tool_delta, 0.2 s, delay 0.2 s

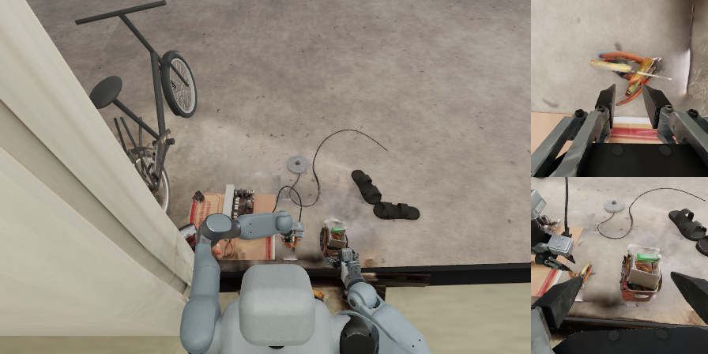R 294 1265 484, -9 57 82, 99 -1 11, 101. L 103 1464 622, 18 97 15, -7 17 -98, 31. Camera 1548, -2 82 57, 100 2 0

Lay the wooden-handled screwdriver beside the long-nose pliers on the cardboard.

R500500500 L507496501502499494499
